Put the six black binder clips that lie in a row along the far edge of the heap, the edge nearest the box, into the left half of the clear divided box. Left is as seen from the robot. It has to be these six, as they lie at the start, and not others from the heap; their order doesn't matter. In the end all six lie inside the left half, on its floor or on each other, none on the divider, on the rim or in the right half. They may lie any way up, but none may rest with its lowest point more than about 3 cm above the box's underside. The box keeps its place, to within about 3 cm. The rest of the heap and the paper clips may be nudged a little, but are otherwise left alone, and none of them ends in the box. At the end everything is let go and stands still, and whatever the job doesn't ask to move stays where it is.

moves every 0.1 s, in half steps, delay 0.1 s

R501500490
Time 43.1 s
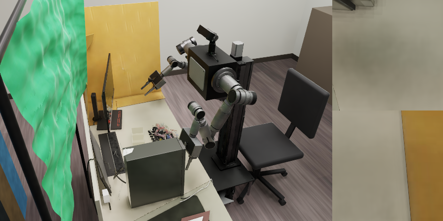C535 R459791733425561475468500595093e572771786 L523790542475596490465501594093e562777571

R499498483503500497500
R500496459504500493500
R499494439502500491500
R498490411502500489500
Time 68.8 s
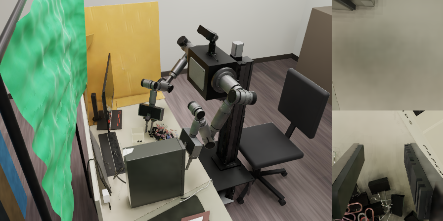C535 R473807629487594468408500538027e507768710 L523790542475596490465501594093e562777571

R513524509500480500500
R503524503
R500518500
R501512501
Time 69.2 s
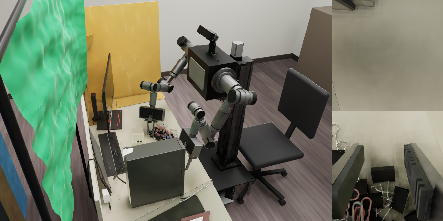C535 R476812631491594467403500526027e507770714 L523790542475596490465501594093e562777571

R500506500
hold
hold
hold
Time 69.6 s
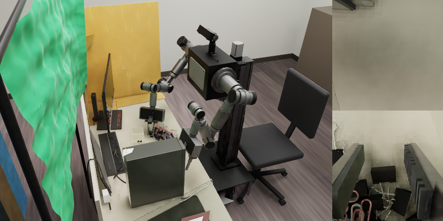C535 R476813631492594467403500526027e507771714 L523790542475596490465501594093e562777571

R500506500500498500500
R500512500
R499514501501498501500
R499514501
R500514500
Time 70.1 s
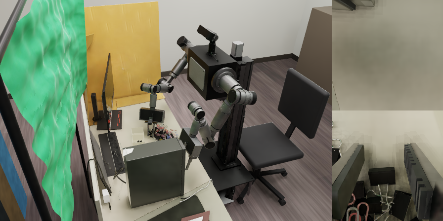C535 R476815631492594467403500524027e507771715 L523790542475596490465501594093e562777571

R500514500
R500512500
R500508500
R501504501
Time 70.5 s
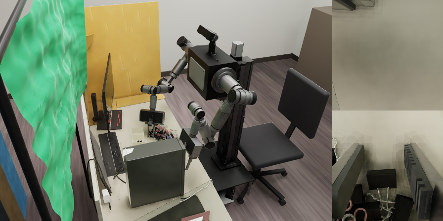C535 R476818631492594467403500524027e508772716 L523790542475596490465501594093e562777571

R504500501
R504500504
R502500507
R502500510
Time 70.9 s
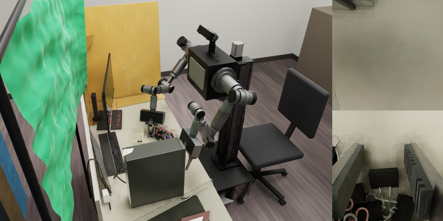C535 R476818631491594467403500524027e508772716 L523790542475596490465501594093e562777571

R503500511
R502502510
R500502506
R500500503500500500485
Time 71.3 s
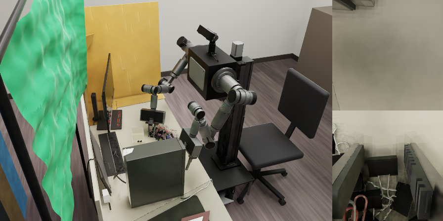C535 R477818633491594467403499524027e509773718 L523790542475596490465501594093e562777571

R500500500500500500485
R500500500500500500493
R500500500500500500494
R500500500500500500494
